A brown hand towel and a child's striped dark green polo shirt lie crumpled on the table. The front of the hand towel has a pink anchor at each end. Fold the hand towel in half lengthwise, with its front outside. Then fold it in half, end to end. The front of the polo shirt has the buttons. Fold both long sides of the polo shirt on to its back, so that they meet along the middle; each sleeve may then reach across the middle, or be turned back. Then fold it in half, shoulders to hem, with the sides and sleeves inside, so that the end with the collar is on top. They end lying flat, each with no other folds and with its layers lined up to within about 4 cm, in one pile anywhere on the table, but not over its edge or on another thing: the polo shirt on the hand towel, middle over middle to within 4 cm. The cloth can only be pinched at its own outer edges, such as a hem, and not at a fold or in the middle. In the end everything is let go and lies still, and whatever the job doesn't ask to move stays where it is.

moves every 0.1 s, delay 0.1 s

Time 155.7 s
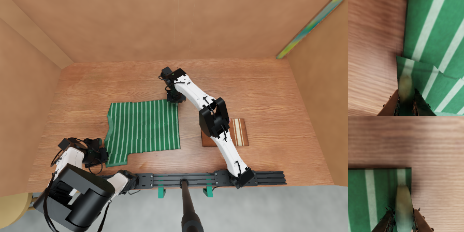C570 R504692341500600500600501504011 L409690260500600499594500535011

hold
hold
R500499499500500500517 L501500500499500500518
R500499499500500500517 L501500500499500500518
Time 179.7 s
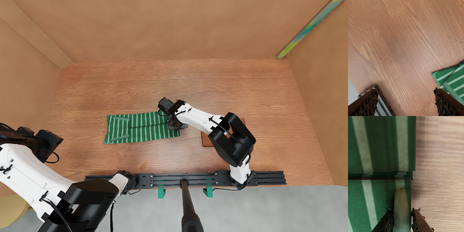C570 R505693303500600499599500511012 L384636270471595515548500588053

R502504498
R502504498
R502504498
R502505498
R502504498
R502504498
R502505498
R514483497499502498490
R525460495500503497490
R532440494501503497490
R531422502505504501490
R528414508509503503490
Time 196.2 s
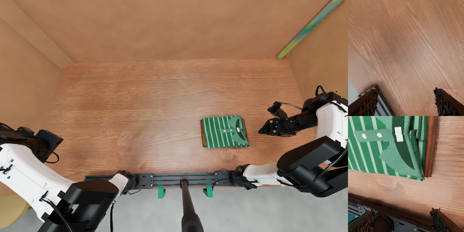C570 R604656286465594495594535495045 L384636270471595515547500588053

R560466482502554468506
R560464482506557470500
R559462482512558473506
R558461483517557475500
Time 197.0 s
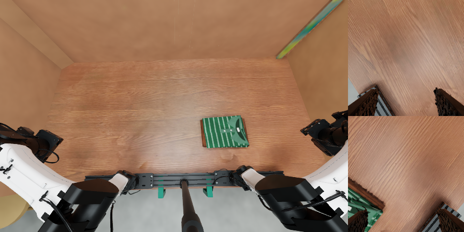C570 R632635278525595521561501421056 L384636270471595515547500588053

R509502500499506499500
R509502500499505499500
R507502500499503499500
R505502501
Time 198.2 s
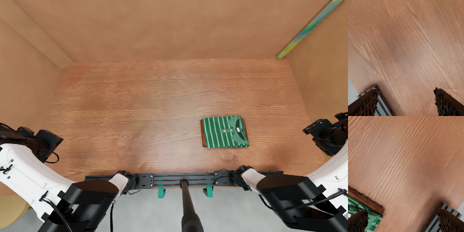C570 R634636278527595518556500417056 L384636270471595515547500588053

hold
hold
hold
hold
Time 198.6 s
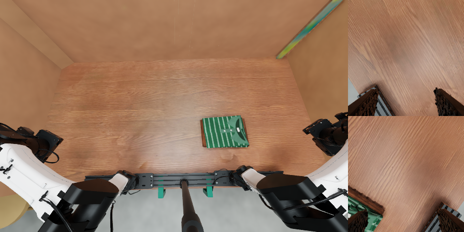C570 R634636278527595519556500417056 L384636270471595515547500588053

hold
hold
hold
hold
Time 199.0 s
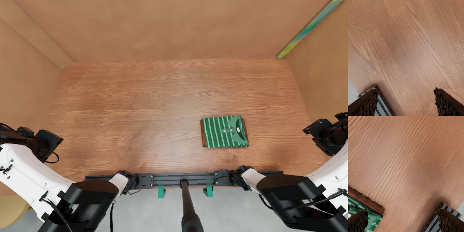C570 R634636278527595519556500417056 L384636270471595515547500588053

done
